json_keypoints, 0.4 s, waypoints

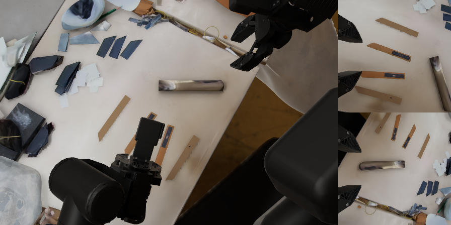R 337 -145 165, 17 42 -89, 74 -66 -17, 61. L 282 174 96, 25 -18 -95, -80 -59 -10, 53. Camera 147 192 1205, 16 -13 -98, -62 -79 0
{"right": {"points": [317.3, -195.1, 271.9, 307.7, -118.7, 171.4, 367.1, -171.8, 157.9]}, "left": {"points": [251.8, 195.2, 210.0, 252.2, 152.2, 92.1, 311.0, 195.3, 99.3]}}

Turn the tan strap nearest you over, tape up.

{"right": {"points": [333.0, -177.7, 264.9, 304.6, -112.6, 162.4, 359.7, -149.1, 146.4]}, "left": {"points": [239.4, 147.5, 186.0, 225.3, 122.2, 65.7, 279.1, 149.4, 68.8]}}
